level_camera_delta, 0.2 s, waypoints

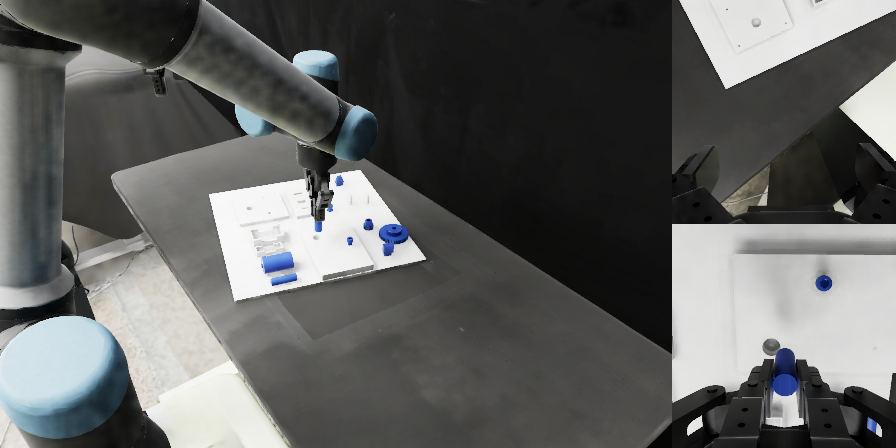R -36 564 851, -1 100 0, 31 0 -95, 14. L -311 345 949, 0 100 -1, -10 -1 -99, 85. Camera 660, 0 57 82, 100 0 0

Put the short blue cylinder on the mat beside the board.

R503487494501500500486 L500500500
